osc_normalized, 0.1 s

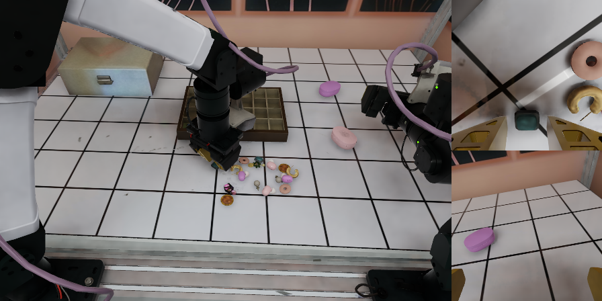R 362 -337 101, 97 -11 -22, -13 -98 -11, 93. L 249 39 19, 2 -2 -100, -60 -80 0, 25. Camera -151 4 468, 69 3 -72, 3 -100 -1

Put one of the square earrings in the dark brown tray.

[0.000, 0.000, 0.000, 0.000, 0.000, 0.000, -1.00, 0.000, 0.000, 0.000, -0.001, -0.002, -0.008, 0.58]
